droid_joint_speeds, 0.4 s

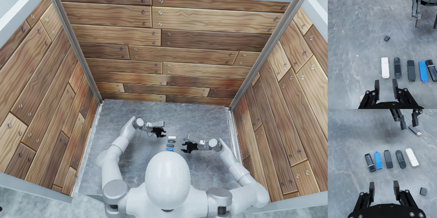R joints 31 53 -54 -88 29 11 49, 415 -121 86, 16 75 -64, 98 -20 0, 36. L joints -55 22 68 -47 -25 -1 -59, 521 30 79, 7 -77 -63, -100 -4 -5, 25. Camera -88 34 1356, 55 1 -84, 5 -100 3

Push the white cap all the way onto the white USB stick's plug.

done
